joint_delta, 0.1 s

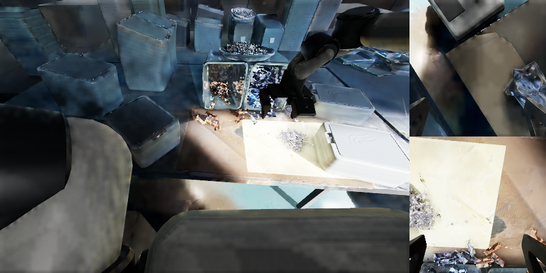R joints -80 57 -68 -96 -14 -58 -75, 442 -170 220, 0 0 -100, 2 100 0, 89. L joints -28 134 -46 -91 51 -89 -99, 194 480 301, -21 -31 -93, -82 58 0, 89. Torso joints 555. Base. Camera 64 61 531, 68 0 -73, -1 -100 -1

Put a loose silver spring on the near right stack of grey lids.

B510500500
